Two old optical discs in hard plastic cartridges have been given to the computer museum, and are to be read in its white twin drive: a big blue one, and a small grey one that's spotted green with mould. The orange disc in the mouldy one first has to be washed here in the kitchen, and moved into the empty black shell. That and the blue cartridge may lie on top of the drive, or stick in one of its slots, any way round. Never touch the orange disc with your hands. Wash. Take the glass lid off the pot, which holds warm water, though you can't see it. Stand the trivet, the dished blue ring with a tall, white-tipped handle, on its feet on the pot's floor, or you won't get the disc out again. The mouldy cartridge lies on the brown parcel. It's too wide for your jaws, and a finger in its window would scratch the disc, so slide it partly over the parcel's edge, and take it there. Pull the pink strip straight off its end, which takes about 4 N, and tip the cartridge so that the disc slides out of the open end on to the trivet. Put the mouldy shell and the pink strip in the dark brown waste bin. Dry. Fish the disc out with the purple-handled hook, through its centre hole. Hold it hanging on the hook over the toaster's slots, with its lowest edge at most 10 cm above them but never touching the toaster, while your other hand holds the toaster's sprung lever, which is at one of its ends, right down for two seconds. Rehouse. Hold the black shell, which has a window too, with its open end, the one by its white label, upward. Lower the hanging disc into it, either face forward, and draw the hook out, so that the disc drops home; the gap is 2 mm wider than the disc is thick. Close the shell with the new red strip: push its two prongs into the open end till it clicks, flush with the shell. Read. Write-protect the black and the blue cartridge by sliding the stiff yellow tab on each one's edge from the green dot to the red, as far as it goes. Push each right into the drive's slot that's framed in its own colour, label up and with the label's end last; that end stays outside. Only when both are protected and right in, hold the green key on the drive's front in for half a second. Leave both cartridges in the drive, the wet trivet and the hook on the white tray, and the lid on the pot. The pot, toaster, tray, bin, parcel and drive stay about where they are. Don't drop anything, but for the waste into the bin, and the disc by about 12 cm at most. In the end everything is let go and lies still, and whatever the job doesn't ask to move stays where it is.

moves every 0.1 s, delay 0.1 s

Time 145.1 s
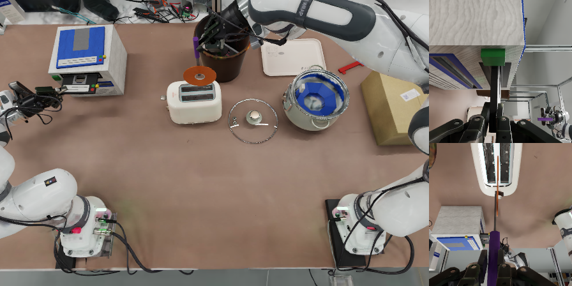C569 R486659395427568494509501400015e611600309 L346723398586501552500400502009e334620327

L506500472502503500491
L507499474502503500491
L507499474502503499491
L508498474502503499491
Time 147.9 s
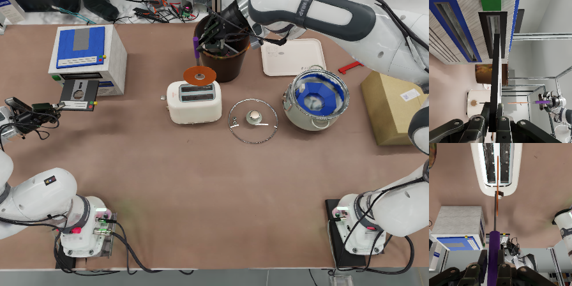C569 R486659395427568494509501400015e611600309 L348722380587499549499400500009e333617322

hold
L498501501
L498501501
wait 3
R501490498500501500490 L507497496496502500491
R502480496500502500490 L515493491493505499491
R503467492500504500490 L533484479485512498491
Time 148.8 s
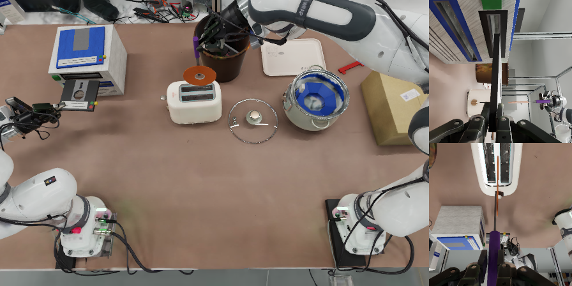C569 R485658395427568494509501400016e611600308 L349722380587500548500400500009e334616322

R506457489499505500490 L548476471478517498491
R509451486499506499490 L560468466473520499491
R512449485500506498490 L567464463470522500491
R514451485500507497490 L572462464468521502491
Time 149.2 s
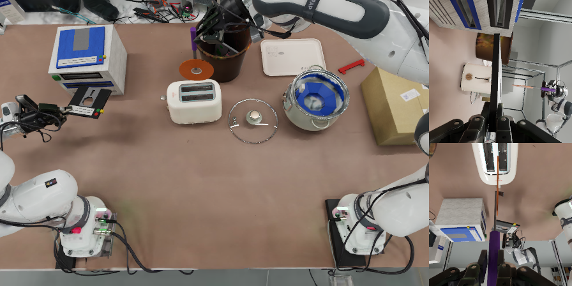C569 R485646393424565496506501400015e613599306 L362717371595503531497402520009e340611319

R515453485500508496490 L573462466468521503491
R515455485500508496490 L575464472467520506491
R515456486501508496490 L576465477467519508491
R515457486501508497490 L576466487467516511491
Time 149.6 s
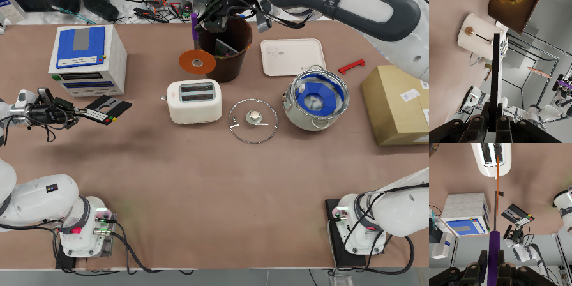C569 R487631389425566500500500400015e616596300 L383705362599509506505413549009e353600309

R515457486500509497490 L576466495467514513491
R515459486500509497490 L574468508468510516491
R515461487500509497490 L573470520470505518491
R513469489501507497490 L572472535473499519491
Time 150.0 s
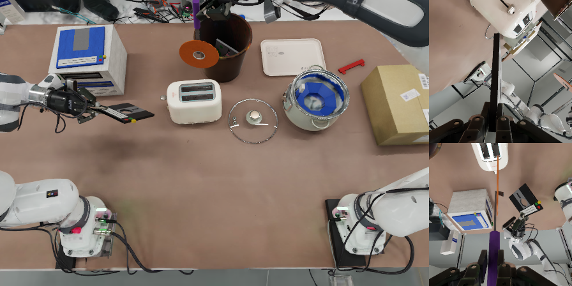C569 R489617385425566505494500400015e619594295 L406695360597519484525436572009e363594297

R512477492501506497490 L570473544476495520491
R510488495500505497490 L569475551478491520491
R508496498500504497490 L570476554480489519491
R507501500500503497490 L573477552481487517491
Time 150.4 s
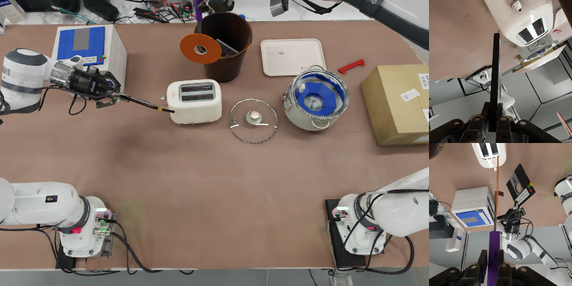C569 R491610383425566507491500400015e620593292 L428689369592534478534461586009e369592290

R507502501501503497490 L576478549482486516491
R507502501501503497490 L580480541483486514491
R506502501501503497490 L582481536484487513491
R505501500500503498490 L580483527485489510491
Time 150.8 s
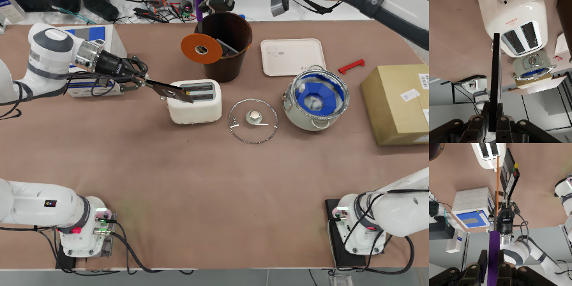C569 R491610383426566508490500401015e620593292 L449684379586548481530483594009e373592289

R504500499 L576485523486491507491
R503500498 L566489520488492504491
R502500498 L557491519489493503491
R502502498 L545494518491494501491
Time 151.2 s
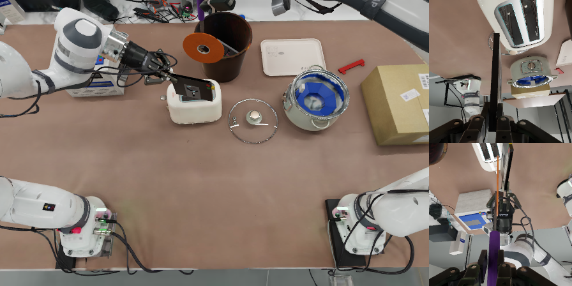C569 R492610383427567509488501401016e621593292 L469680380582555481526496597009e377593291

R501503498 L536494517493495501491
R502503499 L525495517495495500491
R502503500 L517495516496496499491
L513496514497496499491
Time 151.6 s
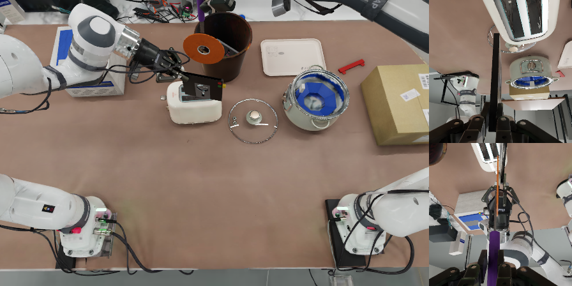C569 R492610383427567509488500401015e621593292 L477679381581555480524501597009e379593294

L511496513497497499491
L511496513497497499491
L511496513497497499491
L510497512498497499491
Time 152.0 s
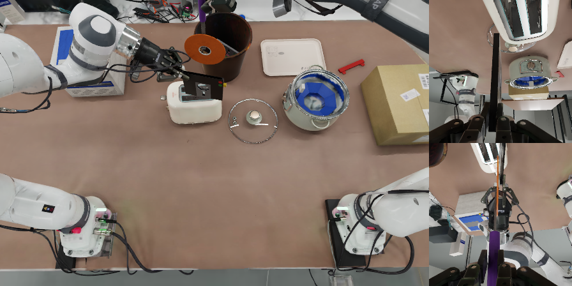C569 R493610383427568509487500401015e621593291 L477679382581555480523502597009e379594295

L508498509
L505499505
L503499502
hold
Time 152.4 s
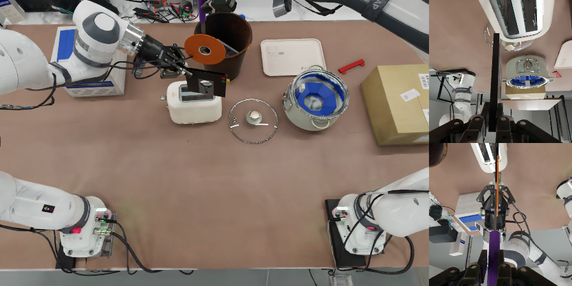C569 R493610383427568509487500401015e621593291 L480679385582554480521504598009e380594297

L499498499
L498498498
L498499498
L498499498
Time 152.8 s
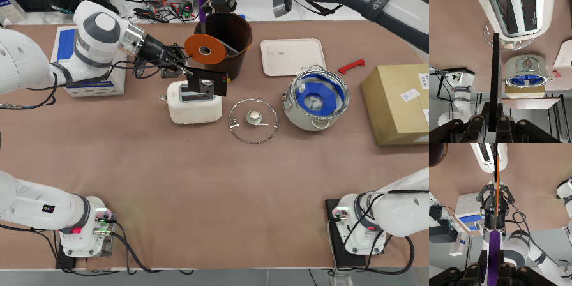C569 R493610383427568510487500401015e621593291 L480679385582554480521504598009e380595298

L498499498
L498499498
L498499498
L498499498
L498499498
L498499498
L498500498
L498501498
L498502498
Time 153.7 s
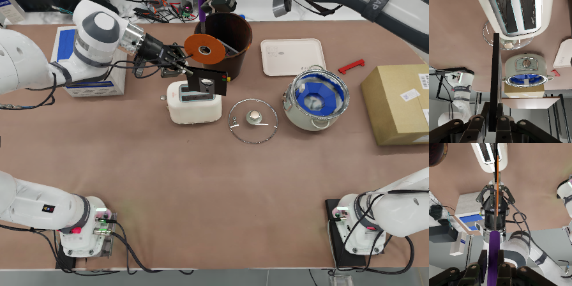C569 R493610383427568510487501401015e621593291 L480678385582554481521503598009e380594297

L498502498
L499501498
hold
hold
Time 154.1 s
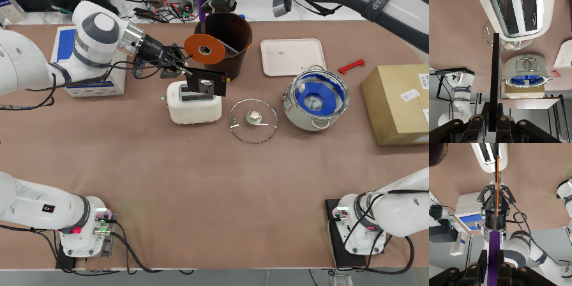C569 R493610383427568510487501401015e621593291 L479678385582554481520504598009e380594297

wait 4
R505503499
R511506498
R517510497
R523512496
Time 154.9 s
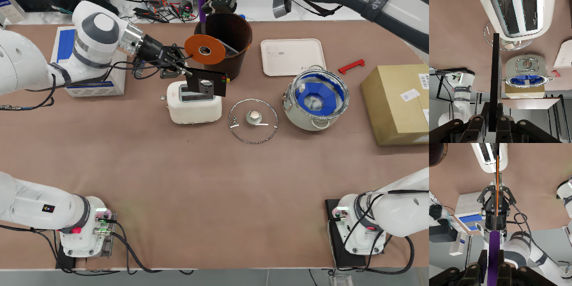C569 R493611383427567509488501401015e621593291 L479678384582554481520504598009e380594297

R522514494
R520516493
R515515493
R511514494
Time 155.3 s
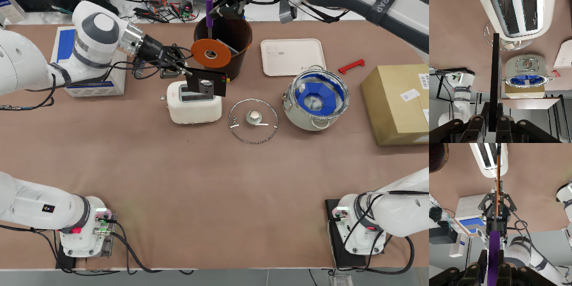C569 R497616383427567509488501401015e624592288 L479678384582554481521504598009e380594297

R508509496
R506504497
R505500497
R504498497
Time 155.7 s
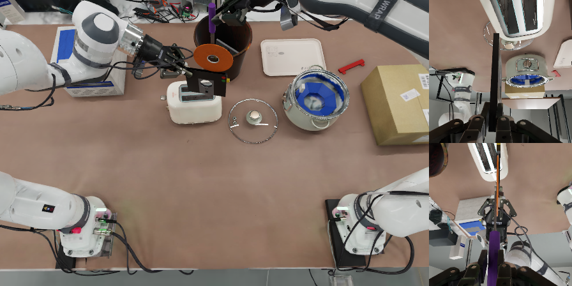C569 R499619383427568509488501401015e625592286 L479678384582554481521503598009e380594297

R504497497
R504497497
R504499498
R503500499
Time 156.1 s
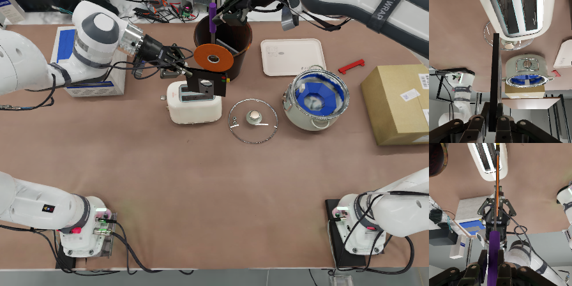C569 R499619382427567510488501401015e625591286 L480678384582554481521503598009e380594297

hold
hold
R498501499
R498500499
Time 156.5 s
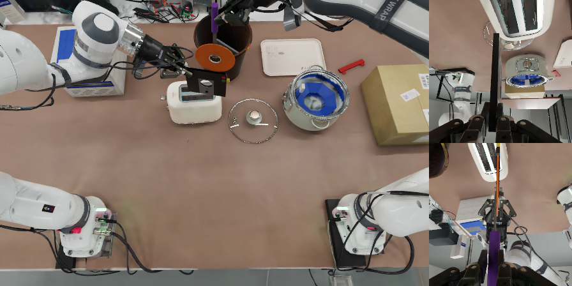C569 R500619382427567510487501401015e626591285 L480678384582554481521503598009e380594297

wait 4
R499502501
R499504501
R499506501
R499508502
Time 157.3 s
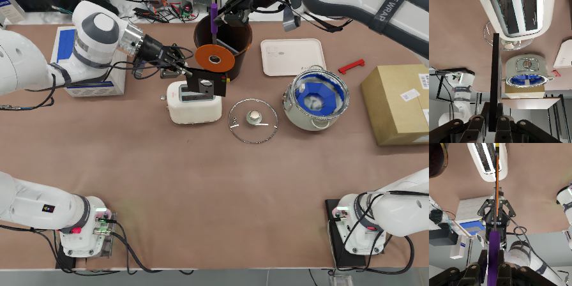C569 R500619382427567510487501401015e626591285 L480678384582554481521503598009e380594297

R499507502
R498505502
R498503502
R498502502
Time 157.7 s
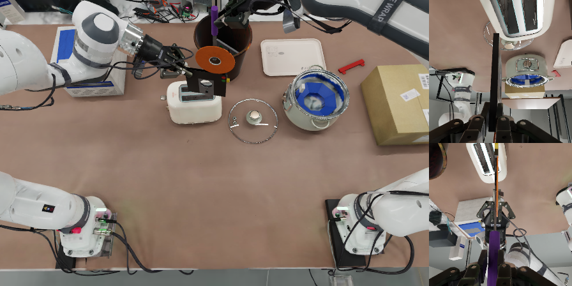C569 R500620381427568509488500401015e626591285 L479678384582554481521503598009e380594297

R498502502
R498502502
R498502502
R498502502
R498501502
R498501502
R498500501
R498500501
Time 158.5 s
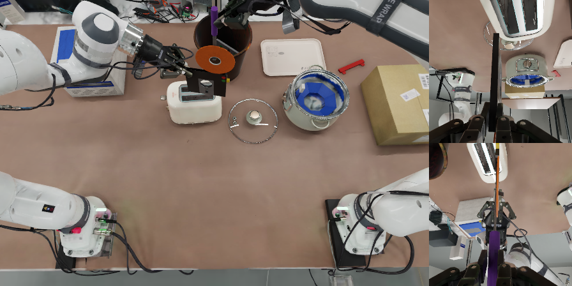C569 R500621382427567510487501401015e625591285 L479678384582554481521503598009e380594297

hold
hold
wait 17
R501498500
R501496500
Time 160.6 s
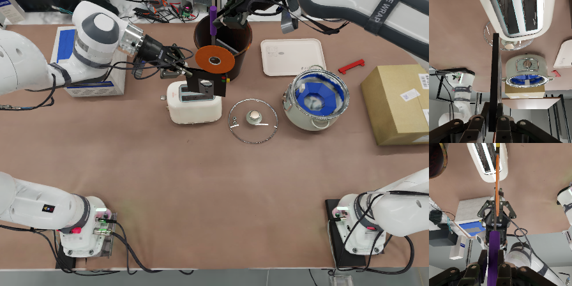C569 R499621382427567510488501401015e625591285 L479678384582554481521503598009e380594297

R501495500
R501494500
R502496499
R502498499
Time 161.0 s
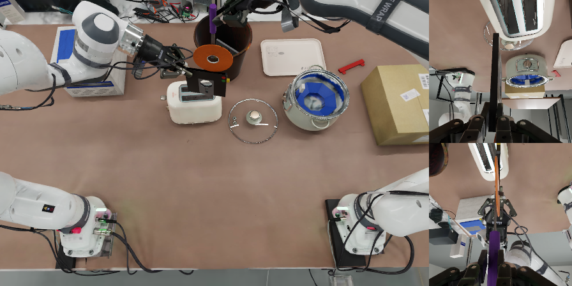C569 R499619382426567510488501401015e625591285 L479678384582554481521503598009e380594297

R502500499
R502500499
R502501499
R502501499
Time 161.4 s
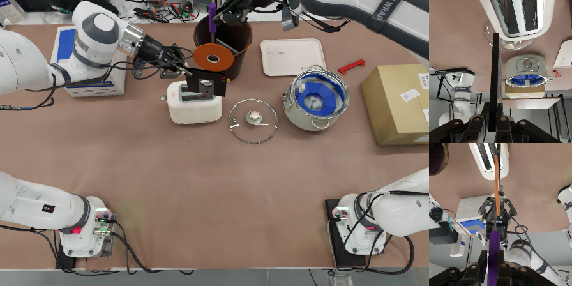C569 R499619382426567510488501401015e625591285 L479678384582554481521503598009e380594297

R502500499
hold
hold
hold
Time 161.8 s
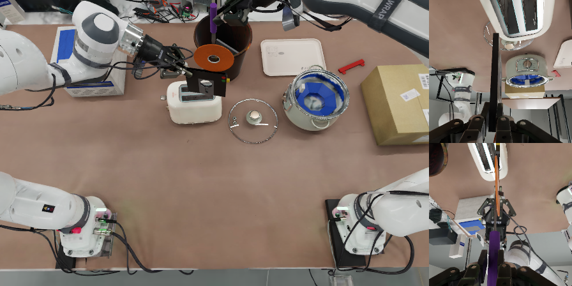C569 R499619382426567509488501401015e625591285 L479678384582554481521503598009e380594297

hold
hold
hold
hold
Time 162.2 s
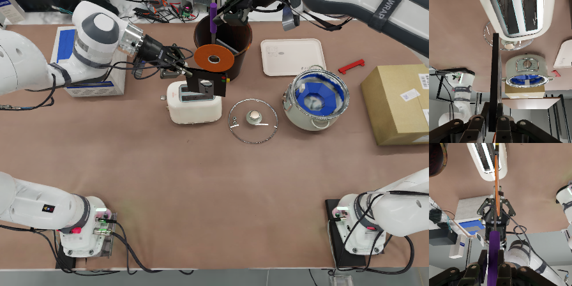C569 R499619382426567509488500401015e625591285 L479678384582554481521503598009e380594297

hold
hold
hold
hold
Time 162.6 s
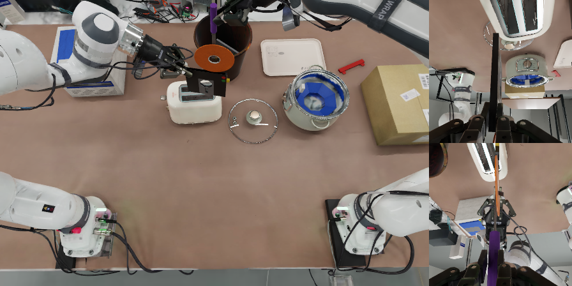C569 R500619382427567509488500401015e625591286 L479678384582554481521503598009e380594297

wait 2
R500502501
R500503502
R500503502
R500503502
R501502502
R501502502
R501501502
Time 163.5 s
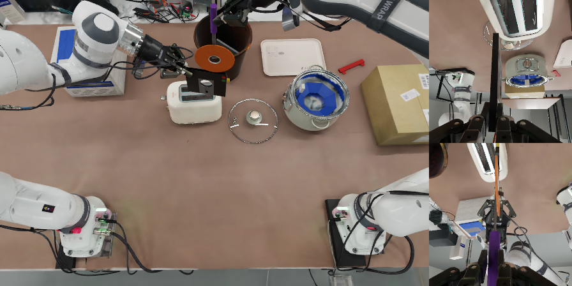C569 R500619382427568509488500401015e625591286 L479678385582554481521503598009e380594297

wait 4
R500502500
R500503500
R500504500
R500505500
R500505500
R500504500
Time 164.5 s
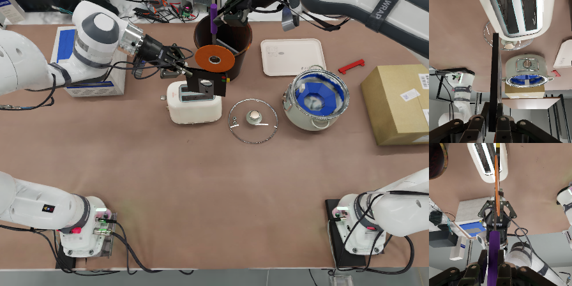C569 R500620383427568509487500401015e625592286 L480678385582554481521503598009e380594297

R500503500
R500502500
hold
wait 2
R501502499
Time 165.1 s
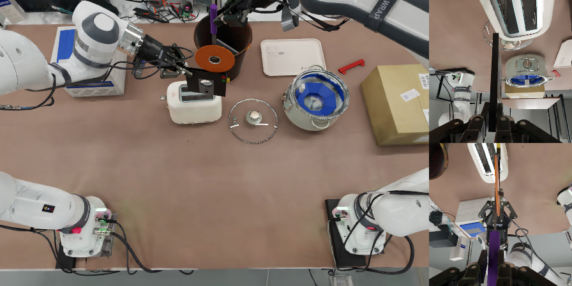C569 R500621383427568509487500401015e625592286 L480678385582554481521503598009e380594297

R500501498
R500500497
R500499497
R500498497
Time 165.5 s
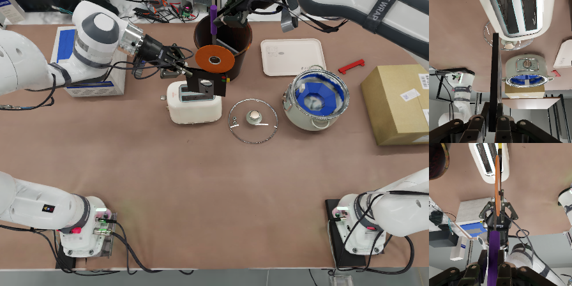C569 R500622383427568510488501401016e625592286 L480678385582554481521503598009e380594297

R501498498
R501498498
R501498498
R501498498
R501499498
R502499498
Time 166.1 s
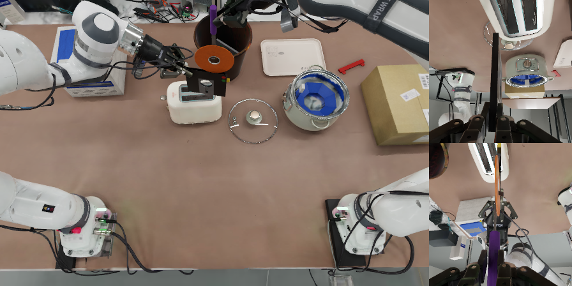C569 R499621383427567510488501401015e625592286 L480678385582554481521503598009e380594297

hold
hold
hold
hold
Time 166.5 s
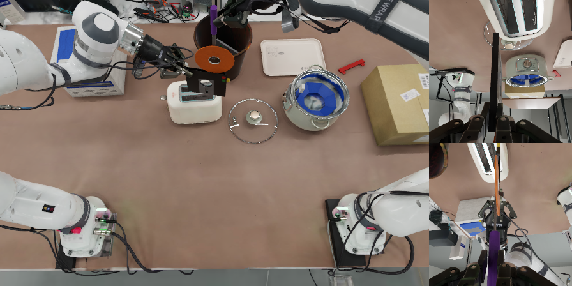C569 R500621383427567510488501401015e625591286 L480678385582554481521503598009e380594297

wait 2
R498502502
R495504502
R493506503
R490508503
R487509504
R485510505
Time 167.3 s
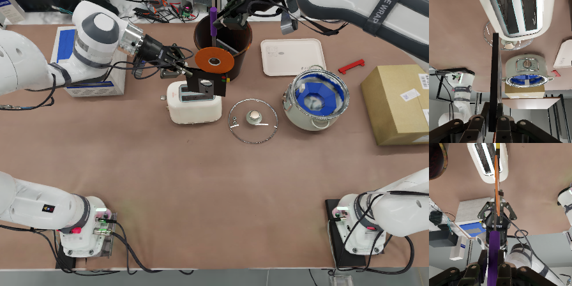C569 R499622382427567510487501401015e625591286 L480678385582554481521503598009e380594297

R483512506
R482513507
R482516507
R482517507
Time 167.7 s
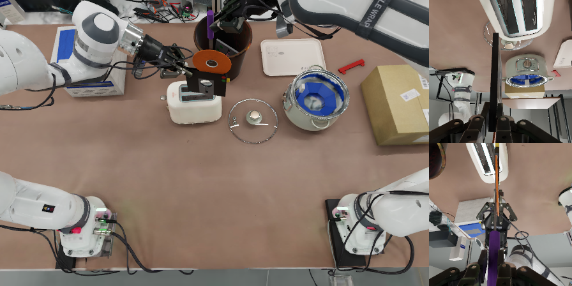C569 R497625383427567510487501401015e624592286 L480678385582554481521503598009e380594297

R484518506
R485518505
R487519504
R488519504
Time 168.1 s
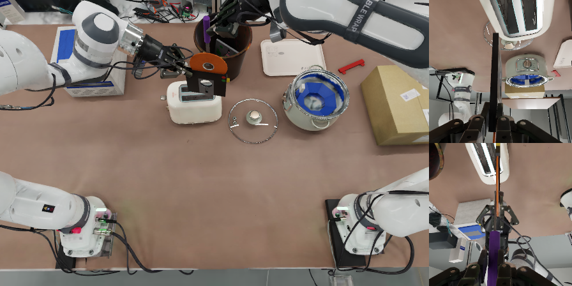C569 R495630383427568510487501401015e623592288 L480678385582554481521503598009e380594297

R490518503
R491517503
R491511503
R491507502
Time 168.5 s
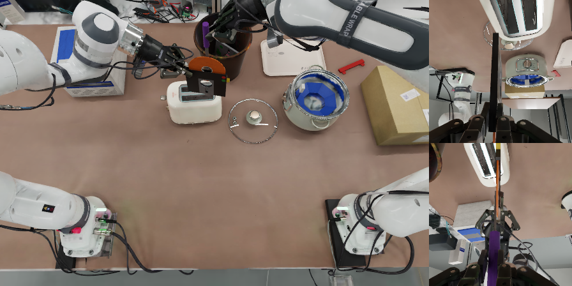C569 R494635384427568510487501401016e622592289 L480678385582554481521503598009e380594297

R491503502
R491502502
R491502502
R491502502
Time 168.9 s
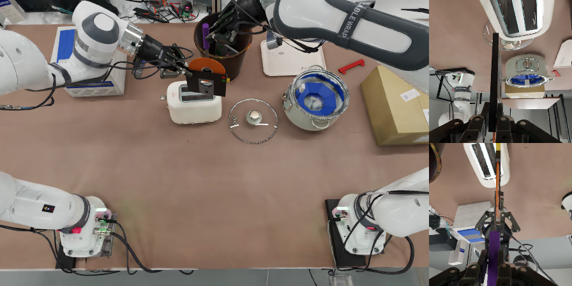C569 R494636384427568510487501401015e622592289 L480678385582554481521503598009e380594297

R492501503
R493500503
R495499503
R496497503
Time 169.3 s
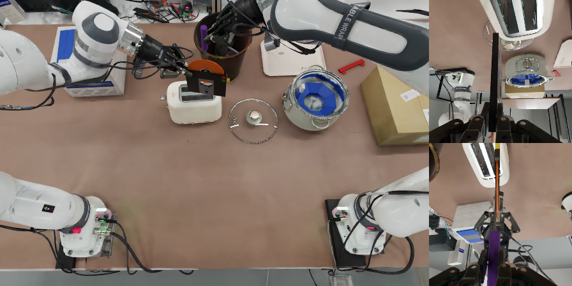C569 R493637383427568510487501401015e622592289 L480678385582554481521503598009e380594297

R498496503
R499497502
hold
hold
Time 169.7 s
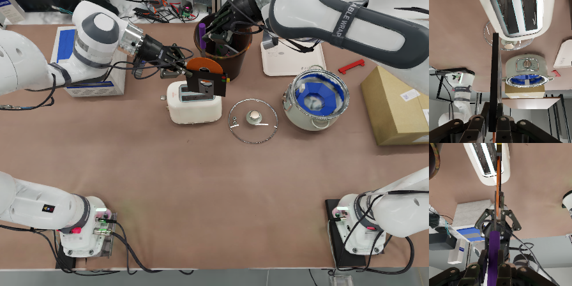C569 R492636384426567510487501401016e621593290 L480678385582554481521503598009e380594297

hold
R501501499
R501501499
R501501499
R501501499
R501501499
R501501499
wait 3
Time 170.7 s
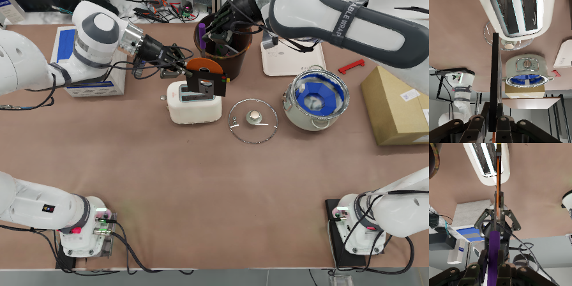C569 R492636384427567510488501401015e621593291 L480678385582554481521503598009e380594297

hold
hold
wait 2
R501500503
R502500507
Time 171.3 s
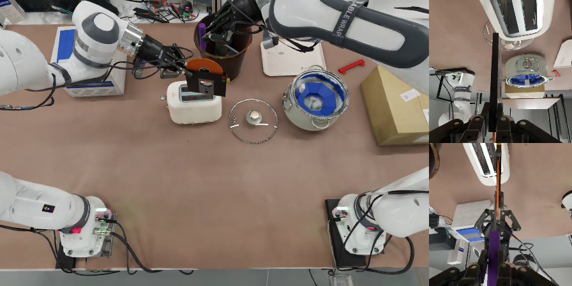C569 R492636384427567509488500401015e621593291 L480678385582554481521503598009e380594297

R502500510
R502499513
R501499515
R500499516
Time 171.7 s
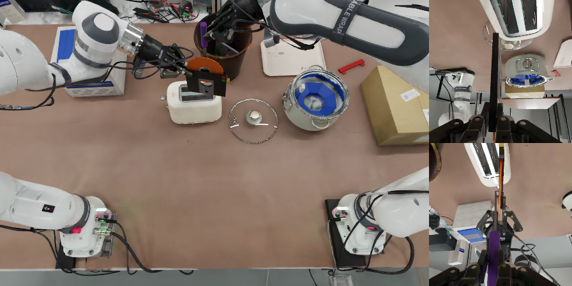C569 R493636386427567509487500401016e621593291 L480678385582554481521503598009e380594297

R500499516
R500499515
R500499511
R500499507
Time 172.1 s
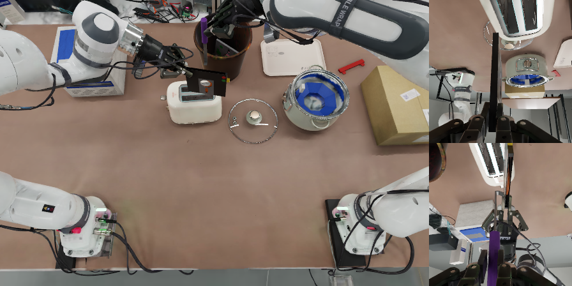C569 R493636390427567510487500401016e620593293 L480678385582554481521503598009e380594297

R501500505
R501500504
R501500503
R501500503
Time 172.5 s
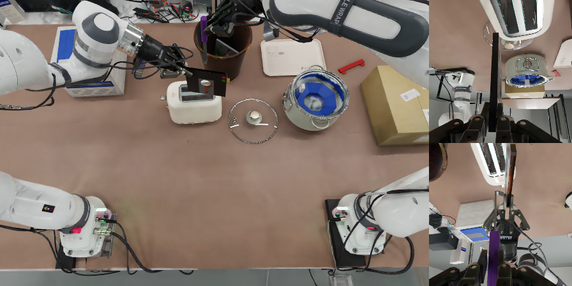C569 R493636391426567509487500401016e620594294 L480678385582554481521503598009e380594297

R500500502
hold
hold
hold
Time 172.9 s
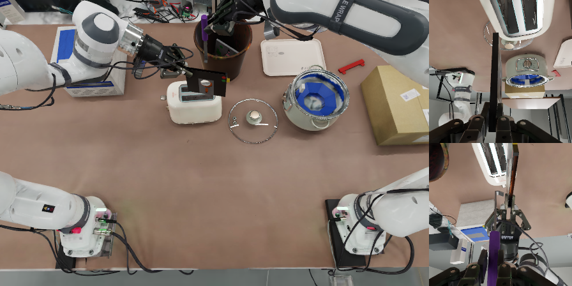C569 R493636391426567509488500401016e619594295 L480678385582554481521503598009e380594297

hold
hold
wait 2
R507497508
R513493515
